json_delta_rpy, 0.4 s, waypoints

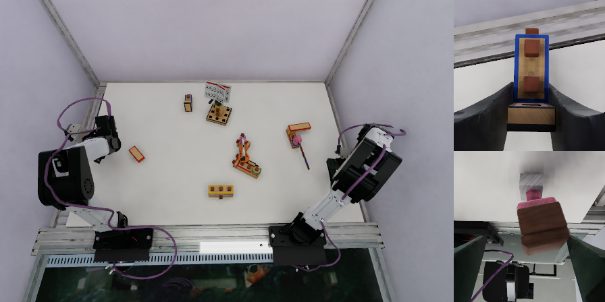R 152 -492 69, -27 9 -96, -8 -99 -7, 87. L 323 478 59, 18 85 -50, 98 -21 -1, 31. Camera -154 -36 928, 48 -3 -88, -2 -100 2

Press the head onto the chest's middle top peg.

{"right": {"position": {"x": 2.9, "y": -2.2, "z": -2.0}, "rotation": {"roll": -0.6, "pitch": -0.9, "yaw": 0.0}, "grip": 1.00}, "left": {"grip": 0.00}}
